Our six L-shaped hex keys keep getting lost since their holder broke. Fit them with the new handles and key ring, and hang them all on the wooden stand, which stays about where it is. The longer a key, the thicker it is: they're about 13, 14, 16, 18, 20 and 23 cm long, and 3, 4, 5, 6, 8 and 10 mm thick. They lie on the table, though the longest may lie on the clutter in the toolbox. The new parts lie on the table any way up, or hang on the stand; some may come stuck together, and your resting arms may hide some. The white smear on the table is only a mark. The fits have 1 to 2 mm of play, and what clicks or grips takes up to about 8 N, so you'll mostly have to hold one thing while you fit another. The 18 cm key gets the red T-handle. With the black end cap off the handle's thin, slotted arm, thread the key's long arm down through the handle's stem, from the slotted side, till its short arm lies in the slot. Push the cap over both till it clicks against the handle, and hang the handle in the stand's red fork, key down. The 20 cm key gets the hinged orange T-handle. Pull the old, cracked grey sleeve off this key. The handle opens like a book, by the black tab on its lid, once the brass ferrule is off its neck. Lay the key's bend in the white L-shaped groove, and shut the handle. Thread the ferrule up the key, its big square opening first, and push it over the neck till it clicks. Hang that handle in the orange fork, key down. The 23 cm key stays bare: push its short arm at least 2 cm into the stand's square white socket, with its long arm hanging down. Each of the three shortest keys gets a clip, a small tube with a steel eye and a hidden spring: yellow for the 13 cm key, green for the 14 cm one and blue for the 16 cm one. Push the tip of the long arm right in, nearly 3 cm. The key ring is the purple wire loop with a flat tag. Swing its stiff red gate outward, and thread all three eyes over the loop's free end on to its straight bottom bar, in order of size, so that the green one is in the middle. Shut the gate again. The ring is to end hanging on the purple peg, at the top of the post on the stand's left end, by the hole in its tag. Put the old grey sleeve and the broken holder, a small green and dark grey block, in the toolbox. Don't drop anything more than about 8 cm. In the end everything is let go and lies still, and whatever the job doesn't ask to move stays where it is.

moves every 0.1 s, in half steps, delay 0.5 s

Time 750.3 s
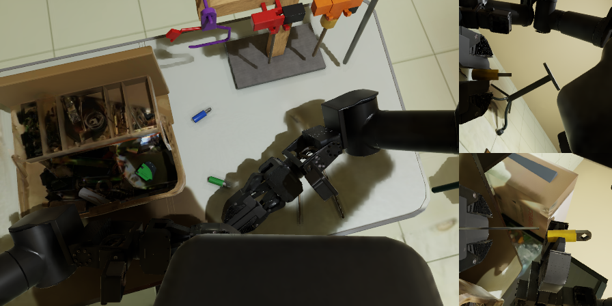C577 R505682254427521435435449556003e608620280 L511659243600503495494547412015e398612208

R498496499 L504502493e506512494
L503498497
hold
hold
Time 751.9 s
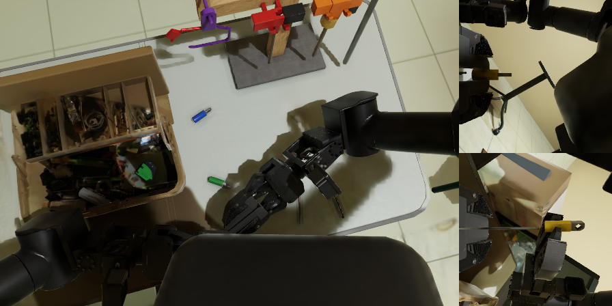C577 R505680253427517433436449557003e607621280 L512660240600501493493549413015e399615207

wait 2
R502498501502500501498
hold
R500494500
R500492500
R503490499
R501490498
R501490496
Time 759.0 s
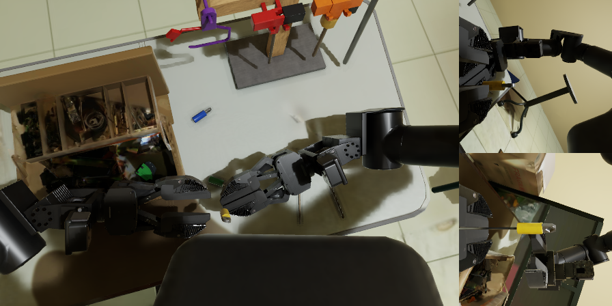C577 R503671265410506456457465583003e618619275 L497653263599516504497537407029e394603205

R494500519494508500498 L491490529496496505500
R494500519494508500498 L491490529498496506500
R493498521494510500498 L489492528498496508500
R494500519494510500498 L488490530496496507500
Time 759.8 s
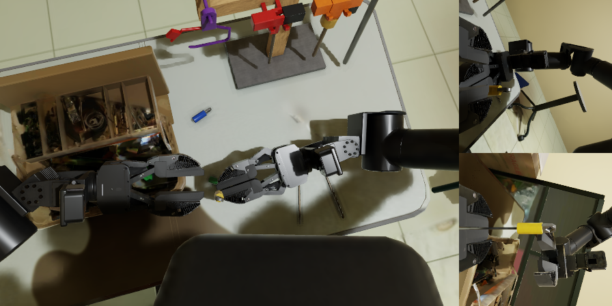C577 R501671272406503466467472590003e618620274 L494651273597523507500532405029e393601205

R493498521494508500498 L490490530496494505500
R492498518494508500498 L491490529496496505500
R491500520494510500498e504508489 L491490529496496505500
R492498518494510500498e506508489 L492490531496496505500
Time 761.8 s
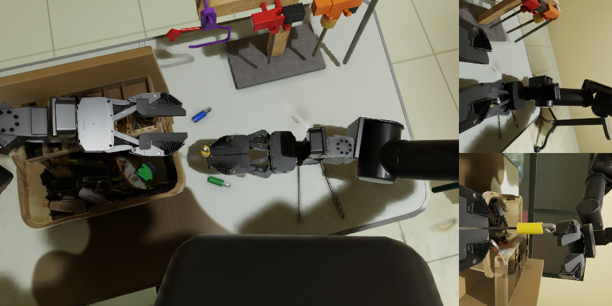C577 R495672289400499495495492600003e618622271 L487644297590541516508520402029e393597212

R492498518494510500498 L492488531496496505500
R496496511496506501498 L496492520
R494496511496506501498 L494492519499498504500
R493498517494508500498 L493494523496496505500
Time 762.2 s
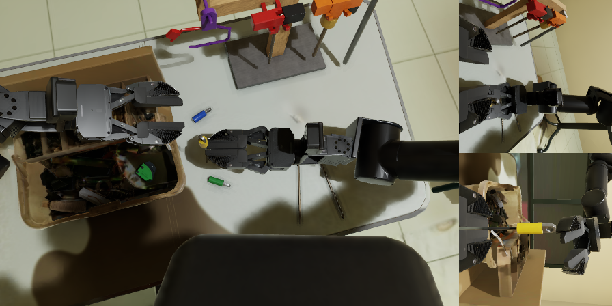C577 R494671293400499501501497600003e618622271 L485643302588544517510517402029e393597215

R492496518494508500498 L492488531496494505500
R492496518494508500498 L491488529496496505500
R492496518493508502498 L491490529496496505500
R490496518493508502498 L490490530496496507500
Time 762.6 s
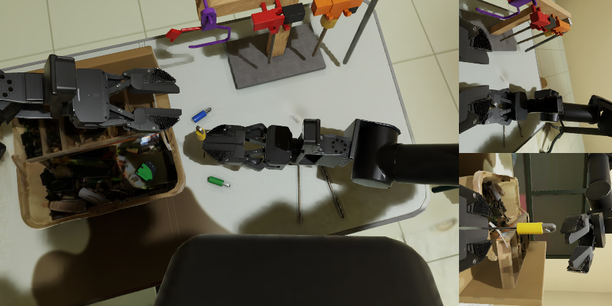C577 R493672296400499507507501600003e618624270 L484641306586548518511516402029e394596218

R492498518494510500498 L492490531496496507500
R492498518494510500498 L492488531498496506500e508504521
R492496518494508500498 L491488529496496505500e508506519
R492496518494508500498 L491490529496494505500
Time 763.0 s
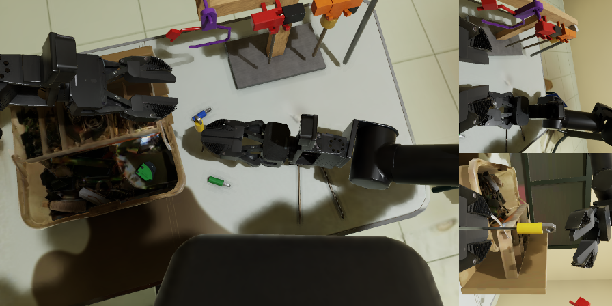C577 R492672300401500513513506599003e618624270 L482640311584551519514513402029e395595222

R492494518493508502498 L490490530496494505500
R490494518493508502498 L490490530498496506500
R490496518494510500498 L490490530498496506500
R490496518494510500498 L490490530496496505500
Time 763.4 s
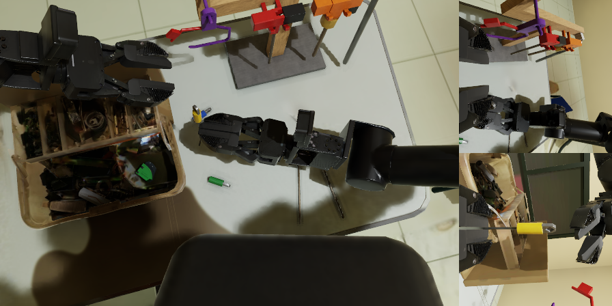C577 R491672304402501520520510598003e617624270 L481638317581556519516510402029e396595226

R493496510 L494494519
R494496511496504501498e501508492 L494494519498496506500
R493498515494506500498e499508491 L491496522496496507500
R492496518493508502498 L491492529496496505500
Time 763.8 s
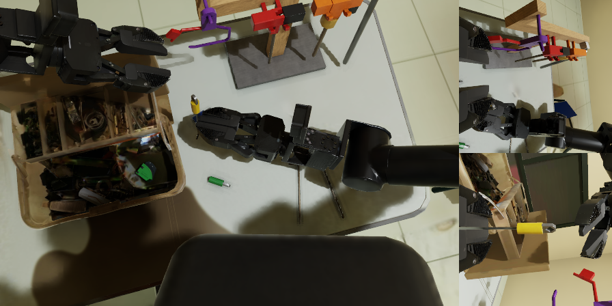C577 R490672308403502526526515595003e617625270 L479636322578559520519508402029e398595231

R492496518493508502498 L492494527496496505500
R493498515494508500498 L492494525496496505500
R494496513496508501498 L493494523498496506500
R492494512496506501498 L493496521498496506500
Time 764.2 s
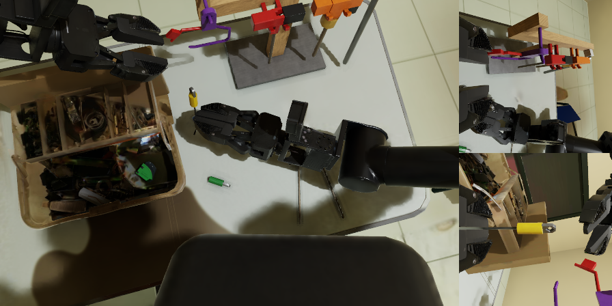C577 R489672311405503531531518593003e616626270 L478635327576562520521507402029e400593234

R493496510496504501498 L495496517
R494496511497504501498 L495496515497498503500
R494496513497506501498 L495500509
R493496515496506501498 L499500504
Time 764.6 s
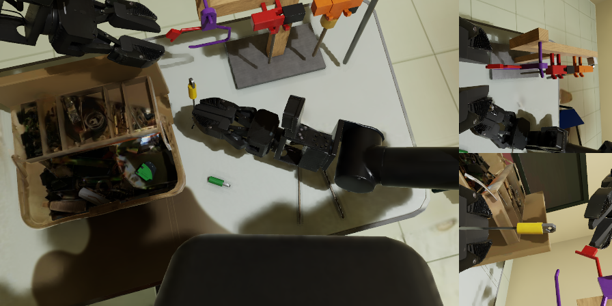C577 R488672314407504536536522590003e616626269 L476633332573565521523505403029e402592239

R494498511496504501498 L497502501
R494494511496504501498
R494496511496504501498
R493494510497504501498
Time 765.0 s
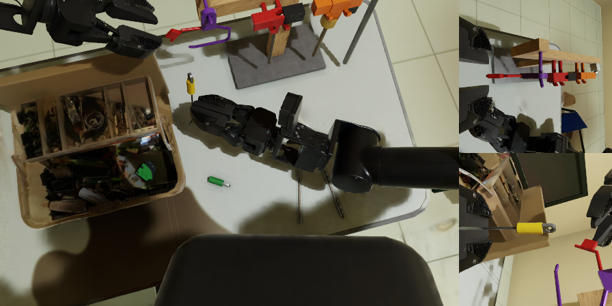C577 R487672316408505540540525588003e615627270 L475632335571567521525504403029e404591242

R493494510498504499498
R494496511498504499498
R494494511497504501498
R494496511496504501498
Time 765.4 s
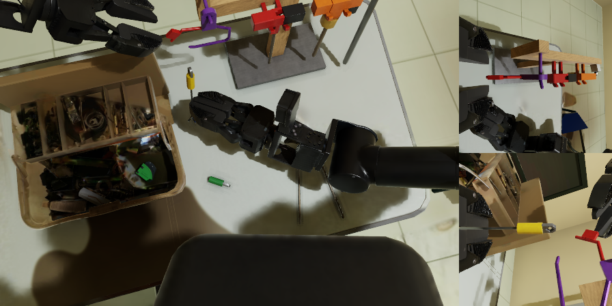C577 R487672319410506543543528586003e614627270 L475632335571567521525504403029e404590242

R497496510496504501498
R495494509497504501498
R493494510497504501498
R493496508
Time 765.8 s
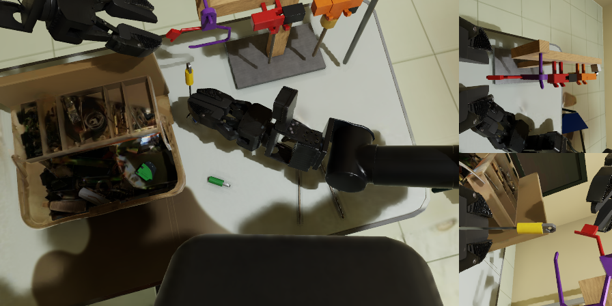C577 R486672321411507546546529584003e613628270 L475632335571567521525504403029e404590242

R496496505
R499496504
hold
hold
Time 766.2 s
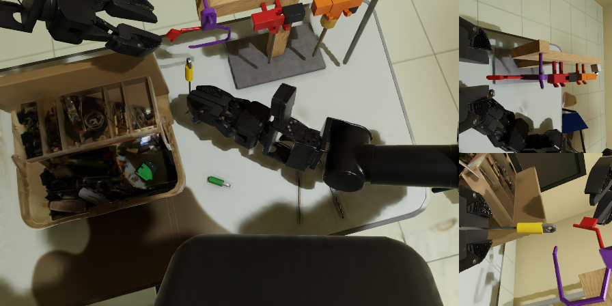C577 R485672322413508548548532582003e613628271 L475632335571567521525504403029e404590242

hold
hold
hold
hold
L511506499
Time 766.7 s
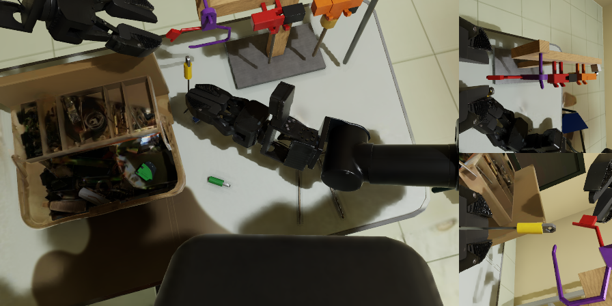C577 R485672323413509549549532581003e612628271 L475632335571567521525504403029e404590242

L519514500497498501500
L526516498
L520510498
L515510499
L516514503
L518516502
L512512502
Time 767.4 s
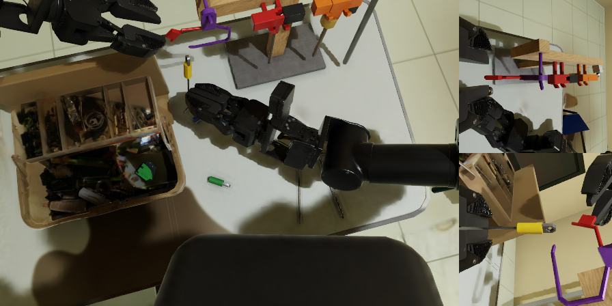C577 R485671323413508549549532581003e612628271 L477634336570568521526503403029e404591243

L504506499500500500471
L502504501500500500471
L500502500500500500480
L500502500500500500494
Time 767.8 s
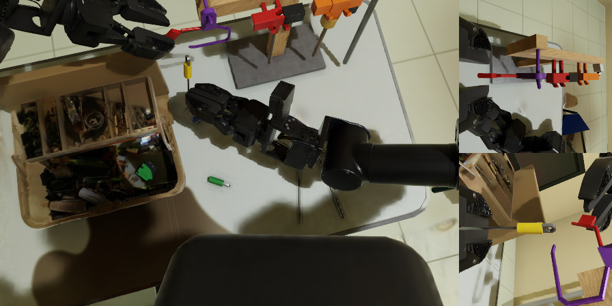C577 R485671323413508549549532581003e612628271 L480636336570568521526503403029e406592244

L500502500500500500494
L500502500500500500494
R498500506499504497498 L502504501501500496494
R498500512499508497498 L504506501502500494494
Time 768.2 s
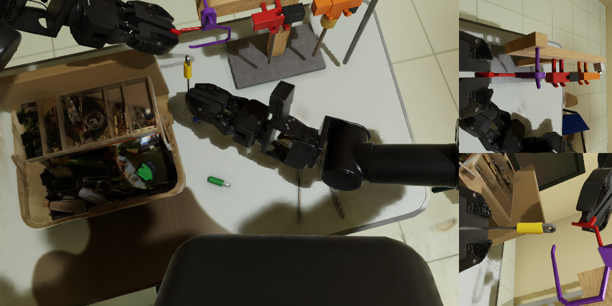C577 R485671323413508549549532581003e612628271 L481637336570568521526503403007e406592245

R496498513499508497498 L503506499501498492494
R496500511499506497498 L500504500501498492494
R498498508 L500504500
R498498508499504497498 L500504500502500494494
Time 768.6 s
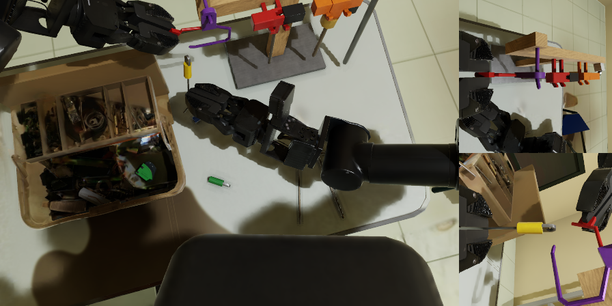C577 R485671324413509549549532581003e612628271 L482637336571568521526503403007e406592245

R497500510499506497498 L500504500502500494494
R495498509499504497498 L500504500500500494494
R495498509499504497498 L500504500500500494494
R497498510499506497498 L500504500502500494494
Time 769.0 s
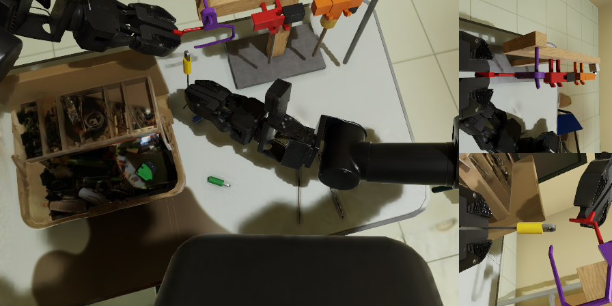C577 R485672326416511553553532578003e611628272 L482638336573564522526503404007e406594244

R497498510 L500504500502500494494
R496500505
R503500505
R506504502
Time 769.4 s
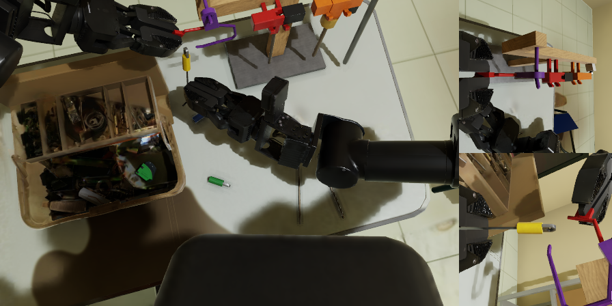C577 R484672328418513555557531576003e611628272 L483639336576561522526503403007e406596243

R508504502
R508504502
R510504503
R510506503
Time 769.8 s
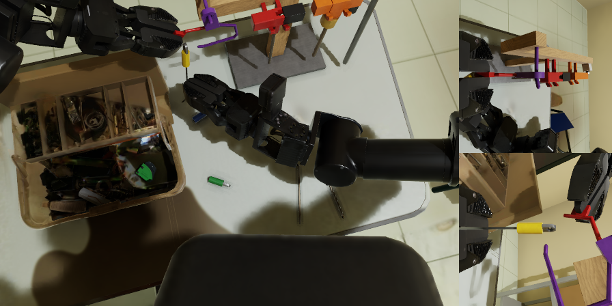C577 R484671329419514557558531575003e610628273 L483639336578559523526503403007e405597242

R506504502
hold
hold
hold
